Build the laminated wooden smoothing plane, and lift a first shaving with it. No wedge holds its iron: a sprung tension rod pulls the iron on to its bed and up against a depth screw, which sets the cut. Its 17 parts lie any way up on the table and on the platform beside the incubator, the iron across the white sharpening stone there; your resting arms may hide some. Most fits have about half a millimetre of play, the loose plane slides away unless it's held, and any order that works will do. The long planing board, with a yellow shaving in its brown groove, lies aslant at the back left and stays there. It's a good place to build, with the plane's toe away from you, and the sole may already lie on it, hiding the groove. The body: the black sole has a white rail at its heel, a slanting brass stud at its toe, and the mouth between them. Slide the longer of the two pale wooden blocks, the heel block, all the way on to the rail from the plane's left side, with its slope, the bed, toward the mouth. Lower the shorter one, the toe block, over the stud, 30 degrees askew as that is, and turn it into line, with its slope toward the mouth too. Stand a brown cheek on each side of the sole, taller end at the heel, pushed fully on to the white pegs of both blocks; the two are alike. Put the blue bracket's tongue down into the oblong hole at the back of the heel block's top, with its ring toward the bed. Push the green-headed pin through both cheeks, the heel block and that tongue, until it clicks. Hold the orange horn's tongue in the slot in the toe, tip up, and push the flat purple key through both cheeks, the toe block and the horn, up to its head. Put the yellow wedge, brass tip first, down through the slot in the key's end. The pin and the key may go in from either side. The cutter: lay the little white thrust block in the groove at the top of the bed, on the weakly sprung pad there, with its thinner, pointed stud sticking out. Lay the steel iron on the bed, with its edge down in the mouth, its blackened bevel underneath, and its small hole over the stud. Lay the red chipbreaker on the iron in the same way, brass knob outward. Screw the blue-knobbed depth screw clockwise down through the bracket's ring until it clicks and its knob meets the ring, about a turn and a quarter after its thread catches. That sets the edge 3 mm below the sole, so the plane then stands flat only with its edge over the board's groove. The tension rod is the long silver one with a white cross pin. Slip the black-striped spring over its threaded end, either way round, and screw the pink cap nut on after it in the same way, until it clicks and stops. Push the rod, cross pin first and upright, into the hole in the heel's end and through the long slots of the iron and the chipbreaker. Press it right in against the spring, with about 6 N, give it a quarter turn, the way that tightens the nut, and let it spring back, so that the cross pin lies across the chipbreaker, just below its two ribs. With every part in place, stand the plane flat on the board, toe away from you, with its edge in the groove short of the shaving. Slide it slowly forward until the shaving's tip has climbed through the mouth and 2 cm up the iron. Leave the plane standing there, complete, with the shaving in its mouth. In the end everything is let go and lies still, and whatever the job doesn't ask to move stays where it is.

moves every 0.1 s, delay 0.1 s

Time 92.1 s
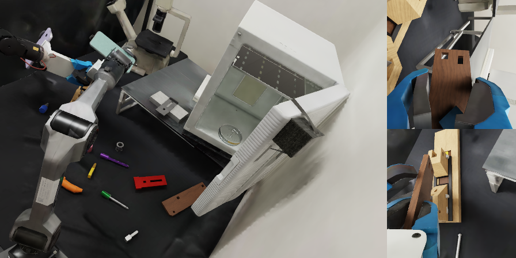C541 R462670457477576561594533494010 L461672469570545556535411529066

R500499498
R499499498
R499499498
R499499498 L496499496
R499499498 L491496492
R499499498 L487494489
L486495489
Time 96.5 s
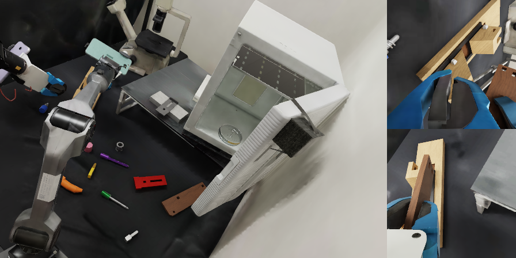C541 R466683471493572569598516493010 L436694458538570560534429562000

R501527527507499489491 L494521501500491504500
R497527524507497490491 L495519503502490503500
R494528522507497490491 L495518504504489503500
R495521516505497493491 L496514503503492502500
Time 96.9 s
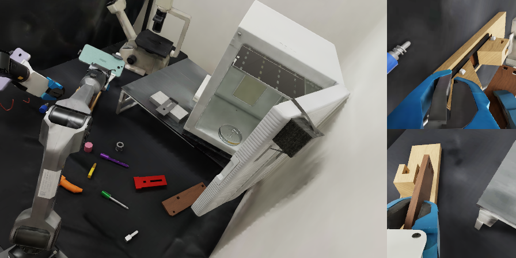C541 R465692479499567574600506496010 L434699459529570565528428564000

R494521511504498495491 L498510505505492501500
R493523507502498497491 L499508506507492500500
R496517506502499498491 L500507504505494500500
R498515504 L503505504506494499500
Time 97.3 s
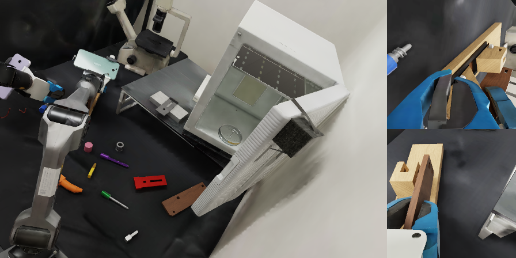C541 R463697481500565576600502499010 L435701460525565572521424562000

R498513503 L507503504508494498500
R498510503 L509505504507495498500
R499508502 L509507503505496499500
R499507501 L508508502504498500500
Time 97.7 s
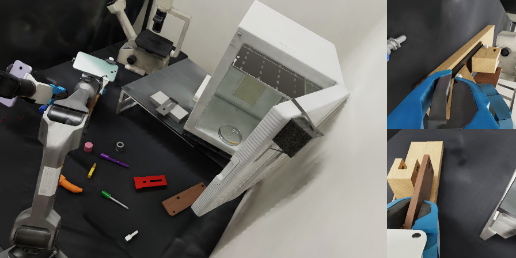C541 R463699481500565576600502498010 L438701461524560577515420558000

R500506501 L506507502503499501500
R500505502 L504505502
R500505502 L503506501
R500505501 L504507500
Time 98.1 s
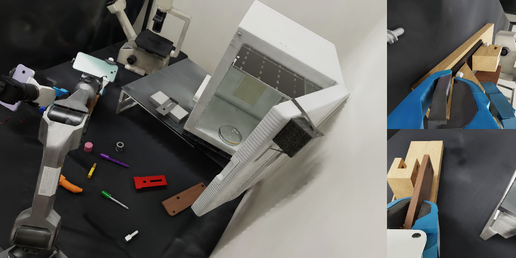C541 R463700482500565576600502498010 L440703462523558578515419557000

R500504500 L506508500
R500502500 L505506501
L503503501
L503500501
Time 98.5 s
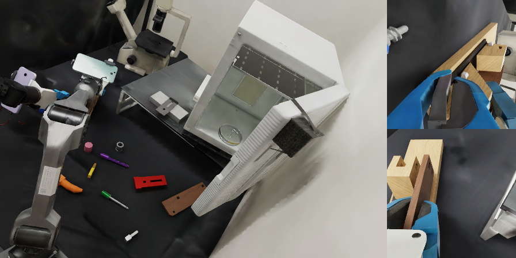C541 R463701482500565576600501499010 L440705461522559578515419557000

L503499501
L502499501
L502499500
L502499500
hold
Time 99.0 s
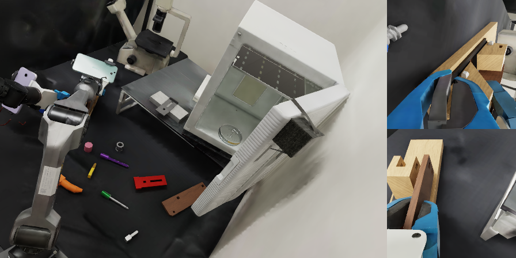C541 R463701482500565576600501499010 L441705461523558578516419556000

hold
hold
hold
hold
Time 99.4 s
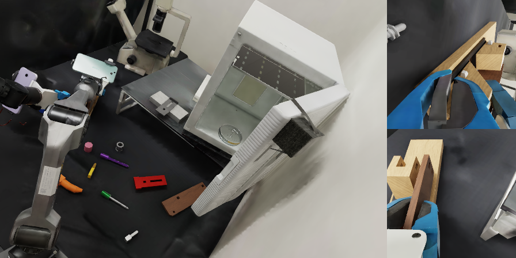C541 R463701482500565576600501499010 L441705462522558578516419556000

hold
R499500500
hold
R497500500 L501500500
R495500500501499499491
R494501500 L501500500
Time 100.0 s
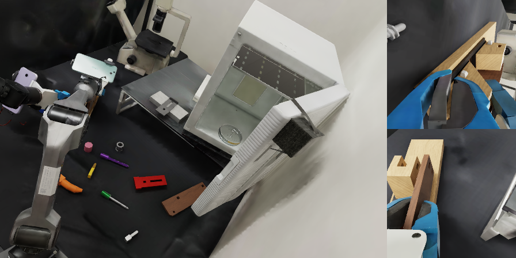C541 R462701482500565576600500499010 L441705462522558578516418556000

R494501500 L501500500
R496502499500501501506 L502500500
R498502499
R498503499499501501508 L501501500
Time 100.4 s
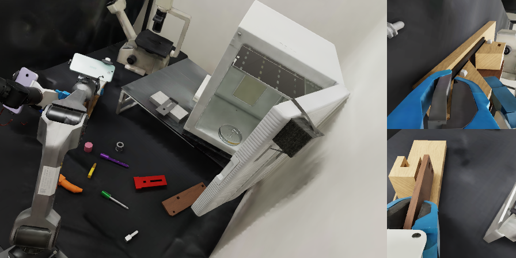C541 R461701482501564577600500500010 L442705462522558579516418556000

R498503499 L501501500
R498503499499500501509 L501501499
R498503499 L502501499
R498502499
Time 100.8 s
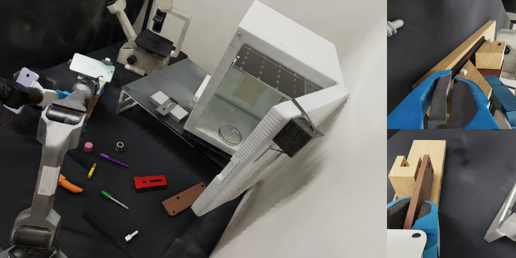C541 R461701482501564577600500500010 L442705462522558579516418555000

R499502499
R499502499500500501490
hold
hold
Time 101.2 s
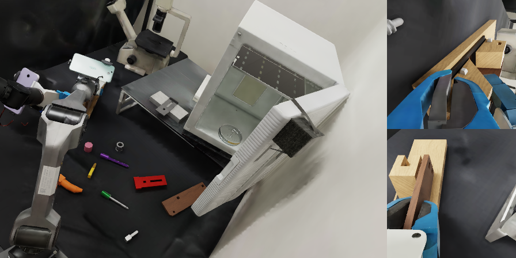C541 R460701482500564577600500500010 L442705462522558579516418555000

hold
hold
R499501499 L501500500
R498501499
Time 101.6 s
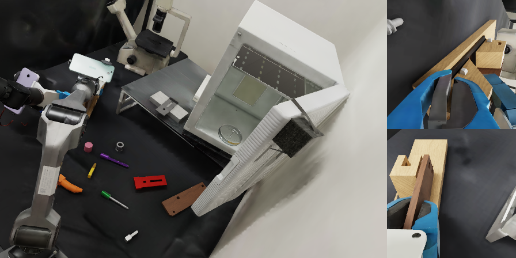C541 R460701482500564577600500500010 L443705462522558579516418555000

R496501500 L502500500
R494501500 L503501500
R493501500 L503500500
R492500499 L503500500
